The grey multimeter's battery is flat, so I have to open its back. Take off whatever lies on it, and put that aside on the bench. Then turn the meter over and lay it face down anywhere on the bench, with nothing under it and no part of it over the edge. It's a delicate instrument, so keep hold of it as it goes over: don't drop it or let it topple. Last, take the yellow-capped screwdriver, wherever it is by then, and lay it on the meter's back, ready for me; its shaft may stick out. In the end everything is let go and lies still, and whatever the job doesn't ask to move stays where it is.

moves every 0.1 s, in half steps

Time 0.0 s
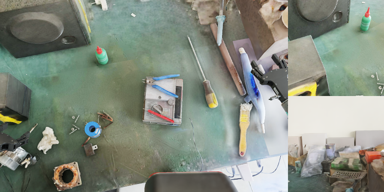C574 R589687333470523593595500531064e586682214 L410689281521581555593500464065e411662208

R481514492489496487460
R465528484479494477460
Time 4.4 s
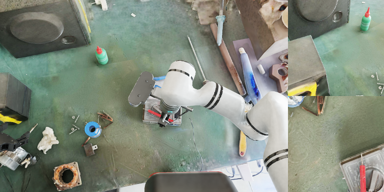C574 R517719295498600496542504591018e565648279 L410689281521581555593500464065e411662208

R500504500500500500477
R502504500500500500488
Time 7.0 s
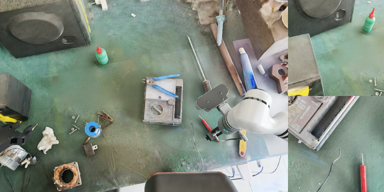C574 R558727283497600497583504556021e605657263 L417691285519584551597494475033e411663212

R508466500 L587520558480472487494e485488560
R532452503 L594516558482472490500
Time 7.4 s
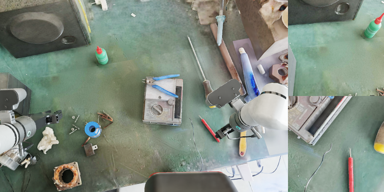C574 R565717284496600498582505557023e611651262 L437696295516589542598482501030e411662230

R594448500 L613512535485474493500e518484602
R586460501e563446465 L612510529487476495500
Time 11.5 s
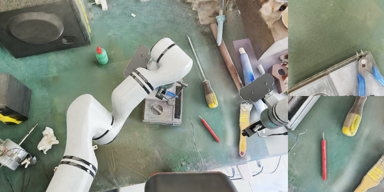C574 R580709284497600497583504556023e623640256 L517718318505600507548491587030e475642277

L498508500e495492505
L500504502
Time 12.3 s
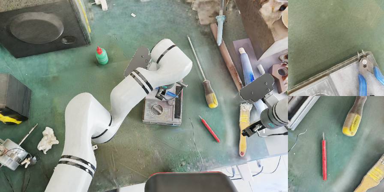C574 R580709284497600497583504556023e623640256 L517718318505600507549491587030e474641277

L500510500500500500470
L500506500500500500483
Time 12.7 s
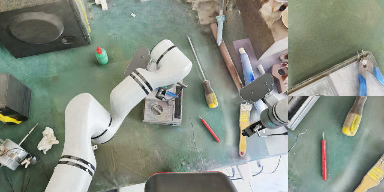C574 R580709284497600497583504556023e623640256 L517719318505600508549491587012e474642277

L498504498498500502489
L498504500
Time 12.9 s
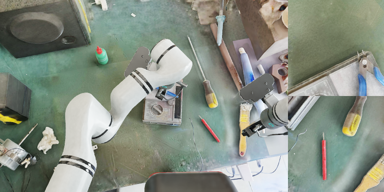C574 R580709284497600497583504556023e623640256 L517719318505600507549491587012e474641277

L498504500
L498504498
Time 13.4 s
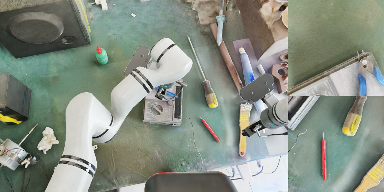C574 R580709284497600497583504556023e623640256 L516718318504600507548492587012e474640277

L466468531502494500490
L447470552502492498490
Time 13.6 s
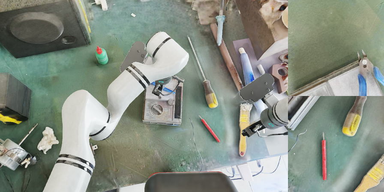C574 R580709284497600497583504556023e623640256 L512715321504600507547492588012e472639278

L418482556502488500490
L401492550502486500490
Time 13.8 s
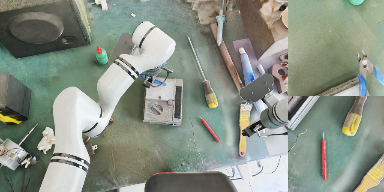C574 R580709284497600497583504556023e623640256 L503713327504600508543491590012e467637280

L383500529500484500490
L375500511500484500490
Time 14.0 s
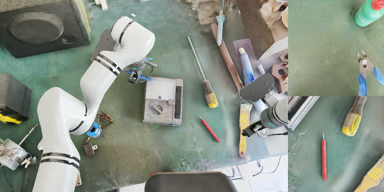C574 R580709284497600497583504556023e623640256 L492713329503600509539491592012e459639280

L369504498498482500490
L368504493500482500490
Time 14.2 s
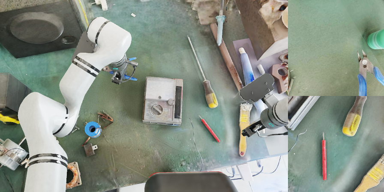C574 R580709284497600497583504556023e623640256 L478713329503600509533491594012e449642278

L381516474500486500490
L393528456498488500490
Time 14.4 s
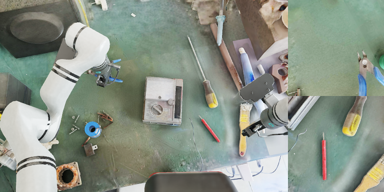C574 R580709284497600497583504556023e623640256 L467715326503600509529490595012e439645275

L414546444498490500490
L433556442500492500490
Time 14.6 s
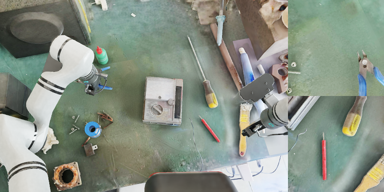C574 R580709284497600497583504556023e623640256 L459720321502600509526490596012e432650269

L462554461
L480548481
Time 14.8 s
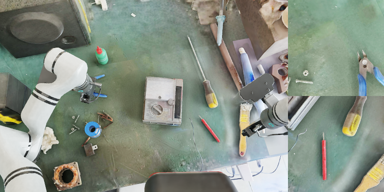C574 R580709284497600497583504556023e623640256 L455724317502600509525491596012e429653266

L497530495
L498520498
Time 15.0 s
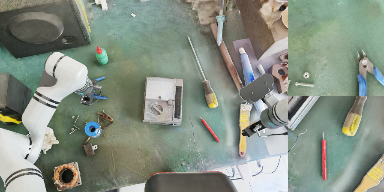C574 R580709284497600497583504556023e623640256 L455728317502600509525491596012e429655264

L500508502
hold
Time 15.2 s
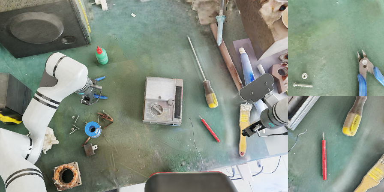C574 R580709284497600497583504556023e623640256 L455728317502600509525490596012e429655264

hold
hold
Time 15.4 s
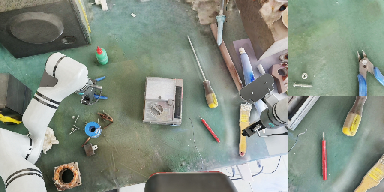C574 R580709284497600497583504556023e623640256 L455728317502600509525490596012e429656264

R472504514504510501500 L500500500500500500514
R445508527506522499500 L500498500500500500512
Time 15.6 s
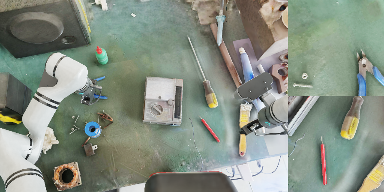C574 R577709286497600499586503550023e620641258 L455728317502600509525490596017e429655264

R408512543510530500500 L500474500500500498509
R390514553515536499500 L500452498503502497500
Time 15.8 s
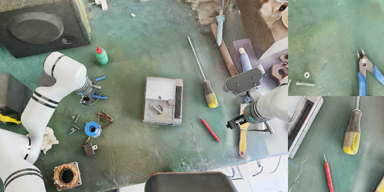C574 R571710289498600502591501541023e616643263 L455727316503600509525491596022e428655264

R379516555516536500500 L503416503510508490540
R379516555514536501500 L506392501518512484540
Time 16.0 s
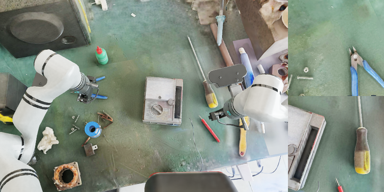C574 R556712297500600510598498522023e603646271 L457716317509599514528484595044e424653263

R380516553514536503500 L502384498525516479529
R380516553516538503500 L506388493528518475510
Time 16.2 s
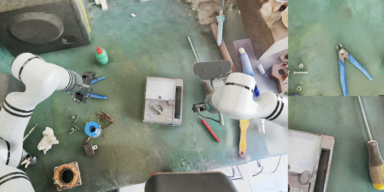C574 R545714303501599515600498506023e592648276 L458703317519595523533472590062e419651259

R396512542514530503500 L526420483533520472500
R417510531509520504500 L547452474539522472500
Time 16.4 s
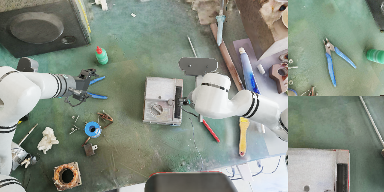C574 R535715307502598519600499495023e582649278 L462695315530589534537456582063e415654252

R456506515503510503500 L568486462542522468500e504592382
R483502502 L579504458545522465500e536610356
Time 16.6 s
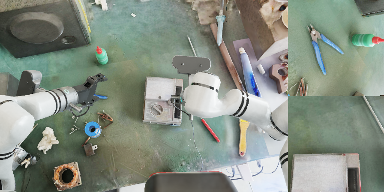C574 R531716309501598520600500493023e579649279 L469694311543578545539439569063e416663239

L586510456545518465500
L583506457547514465500
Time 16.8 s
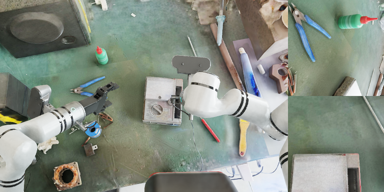C574 R531716309502598520600500493023e579649279 L478695307556564553537424553063e423673222

L584500453549512466500
L582492453547510463500
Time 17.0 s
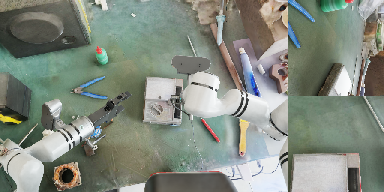C574 R531716308501598520600500493023e579649279 L488695302566546559532411534063e434678206

L566484459538506469500
L548482468528500475500e548482421
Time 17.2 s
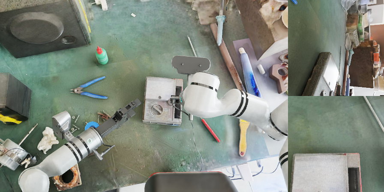C574 R531716308501598520600500493023e578649279 L495693298571531563524405520063e443678195

L524486483516500485500e510484457
L499502494
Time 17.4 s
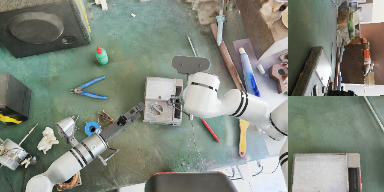C574 R531716308501598520600500493023e578649279 L497692296573525564519403517063e444676191

L496500501
hold
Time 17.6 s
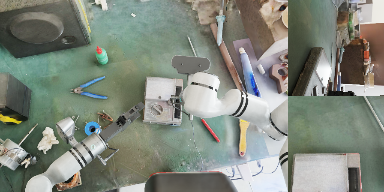C574 R531716308501598520600500493023e578649279 L496692296573525564519403517063e444676191

hold
R502504502
R502506502
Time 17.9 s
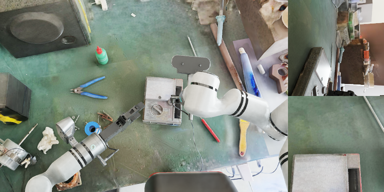C574 R531716309501598520600500493023e578649279 L496692296573525564519403517063e444676191

R501510504
R501514504
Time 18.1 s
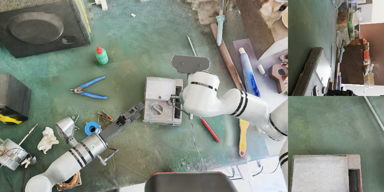C574 R531717309501598520600500493023e579650279 L496692296573525564519403517063e444676191

R502512502500502500500
R500512502
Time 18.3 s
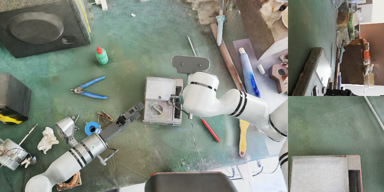C574 R531718310501598521600500492023e578650278 L496692296573525564519403517063e444676191

R500514502
R502512502
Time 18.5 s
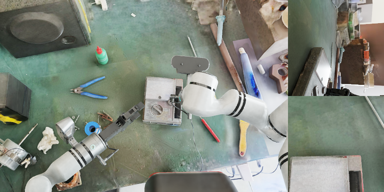C574 R531719310501598521600500492023e578650278 L496692296573525564519403517063e444676191

R502512502
R502514502
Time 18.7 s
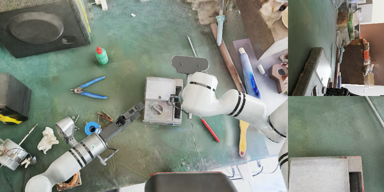C574 R531721310501598521600500492023e578651278 L496692296573525564519403517063e444676191

R502512502
R502512502500500500488
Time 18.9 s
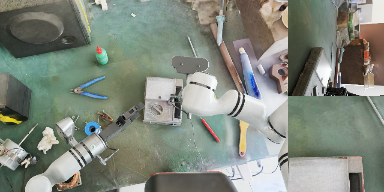C574 R531722311501598521600500492021e579651278 L496692296573525564519403517063e444676191

R502514502500500500488
R500512500500500500492
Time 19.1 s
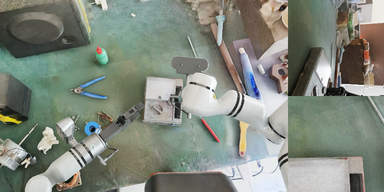C574 R531723311502598521600500492012e579652277 L496692296573525564519403517063e444676191

R500508502
R500510502
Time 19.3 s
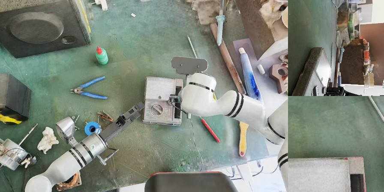C574 R531724311501598521600500492012e579652277 L496692296573525564519403517063e444676191

R502508500500500500489
R500504498500500500489
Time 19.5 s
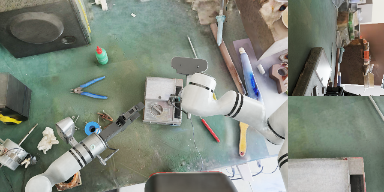C574 R531724312502598521600500491004e579652277 L496692296573525564519403517063e444676191

hold
hold
